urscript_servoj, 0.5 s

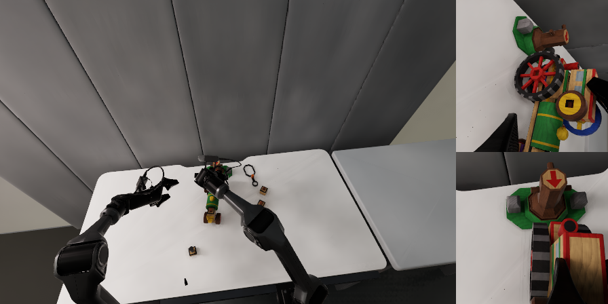R joints 39 135 -123 -32 63 59, 504 -15 178, 61 -12 -78, -19 -98 0, 31. L joints 3 99 -62 -80 42 34, 435 169 202, 55 -65 -53, 17 -54 83, 90. Camera -75 -47 1007, 65 -4 -76, -9 -100 -3
servoj([0.6802, 2.3476, -2.1538, -0.5574, 1.0974, 1.0384]) # right
rq_move(176) # right
servoj([0.0555, 1.7242, -1.0811, -1.3948, 0.7347, 0.5923]) # left
rq_move(24) # left

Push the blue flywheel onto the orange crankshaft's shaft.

servoj([0.6801, 2.3554, -2.1301, -0.5510, 1.0915, 1.0455]) # right
rq_move(255) # right
rq_move(23) # left
